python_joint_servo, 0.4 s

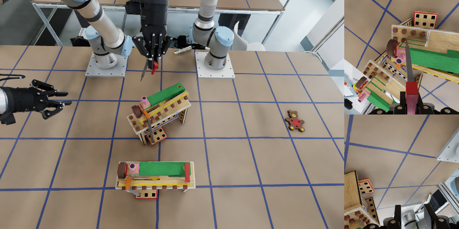R joints 70 -65 66 -48 -75 44, 513 -345 301, -54 47 -70, -83 -44 35, 34. L joints -123 -91 -86 -68 102 -248, 473 -14 439, 46 -5 -89, -54 77 -32, 13. Camera 869 24 809, -50 5 -87, 2 100 4
right.servo_j([1.217, -1.128, 1.147, -0.840, -1.316, 0.767])
right.gripper.move(0.034)
left.servo_j([-2.142, -1.585, -1.502, -1.181, 1.788, -4.331])
left.gripper.move(0.013)

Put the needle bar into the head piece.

left.servo_j([-2.124, -1.556, -1.507, -1.257, 1.861, -4.263])
left.gripper.move(0.000)
